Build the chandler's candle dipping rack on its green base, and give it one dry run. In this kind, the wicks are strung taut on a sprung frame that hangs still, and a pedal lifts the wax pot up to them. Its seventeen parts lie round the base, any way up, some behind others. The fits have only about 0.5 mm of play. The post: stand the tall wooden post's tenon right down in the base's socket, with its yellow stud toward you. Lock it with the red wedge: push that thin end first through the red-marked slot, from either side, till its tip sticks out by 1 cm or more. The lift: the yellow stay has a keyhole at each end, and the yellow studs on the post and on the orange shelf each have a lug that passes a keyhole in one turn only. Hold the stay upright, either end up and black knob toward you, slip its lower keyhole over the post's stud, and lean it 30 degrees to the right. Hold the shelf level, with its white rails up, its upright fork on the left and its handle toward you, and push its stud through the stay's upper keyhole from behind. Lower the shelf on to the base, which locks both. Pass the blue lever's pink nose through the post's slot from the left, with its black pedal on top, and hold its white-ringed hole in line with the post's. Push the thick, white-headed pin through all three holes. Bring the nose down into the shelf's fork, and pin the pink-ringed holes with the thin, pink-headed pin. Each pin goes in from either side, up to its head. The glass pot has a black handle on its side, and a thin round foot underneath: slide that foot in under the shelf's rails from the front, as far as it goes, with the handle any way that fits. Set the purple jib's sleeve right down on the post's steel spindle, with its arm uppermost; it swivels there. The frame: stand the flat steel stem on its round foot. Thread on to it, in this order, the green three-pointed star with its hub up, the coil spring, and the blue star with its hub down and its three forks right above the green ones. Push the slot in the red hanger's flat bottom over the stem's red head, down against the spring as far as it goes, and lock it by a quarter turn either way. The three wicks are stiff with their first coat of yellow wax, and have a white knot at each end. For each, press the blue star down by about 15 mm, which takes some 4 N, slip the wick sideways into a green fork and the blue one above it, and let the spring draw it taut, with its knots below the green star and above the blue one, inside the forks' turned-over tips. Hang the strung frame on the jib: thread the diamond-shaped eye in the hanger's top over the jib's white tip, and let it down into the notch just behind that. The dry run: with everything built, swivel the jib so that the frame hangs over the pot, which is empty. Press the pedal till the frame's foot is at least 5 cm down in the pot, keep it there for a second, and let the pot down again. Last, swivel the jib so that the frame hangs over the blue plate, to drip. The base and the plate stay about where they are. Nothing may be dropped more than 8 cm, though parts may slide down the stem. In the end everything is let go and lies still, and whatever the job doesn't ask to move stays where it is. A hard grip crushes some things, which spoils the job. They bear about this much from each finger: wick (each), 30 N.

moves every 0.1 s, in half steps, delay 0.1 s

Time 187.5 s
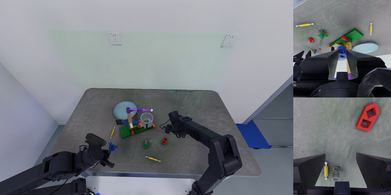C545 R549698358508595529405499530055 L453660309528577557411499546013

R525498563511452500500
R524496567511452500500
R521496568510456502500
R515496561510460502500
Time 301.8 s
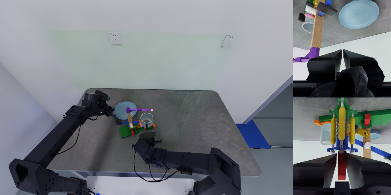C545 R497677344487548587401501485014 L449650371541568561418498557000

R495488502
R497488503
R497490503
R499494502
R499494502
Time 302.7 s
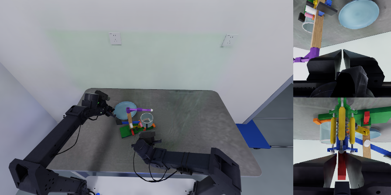C545 R497676344487547587401500485014 L449650371541568561418498557000

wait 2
R527486495498504499490
R553474490498508499490
R577458510499514497490
R589452531498518495490
R571454550498516495490
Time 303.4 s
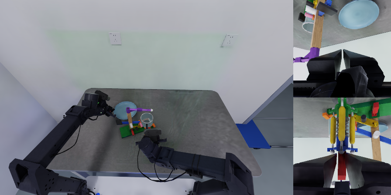C545 R506669345492546588400498492014 L449650371541568561418498557000

R543460555498510495490
R523472558496504494490
R515476557495504496490
R505486536
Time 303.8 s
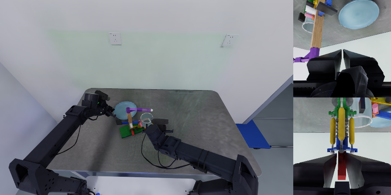C545 R515660356501546589400498502014 L449650371541568561418498557000

R501492530
R496494533497498497490
R495490535
R496492528499500497490
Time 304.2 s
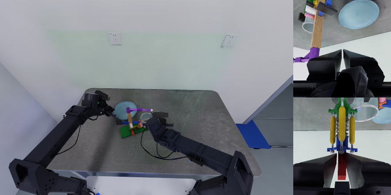C545 R516657363503547588400499504014 L449650371541568561418498557000

R498498516
R493502512
R489502511
R485500511
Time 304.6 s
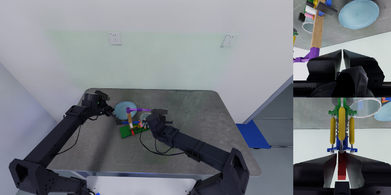C545 R515656367504546589400499505014 L449650371541568561418498557000

R487500512
R487500512496498499490
R488500510
R491502507
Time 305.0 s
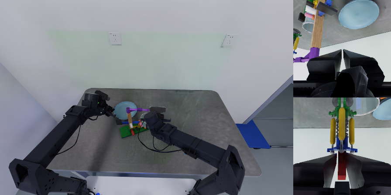C545 R513655369505546588400500505014 L449650371541568561418498557000

R495506502
R497506501
R498506499
R498506499
R497506501
R498504499
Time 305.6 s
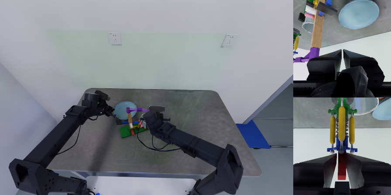C545 R512655370504547588400500505014 L449650371541568561418498557000

hold
hold
hold
hold
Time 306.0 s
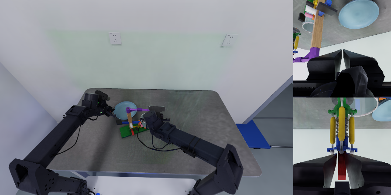C545 R512655369504548588400500505014 L449650371541568561418498557000

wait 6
R496500500
R492498499
R487500499
R485500501
R487502501
R489500500
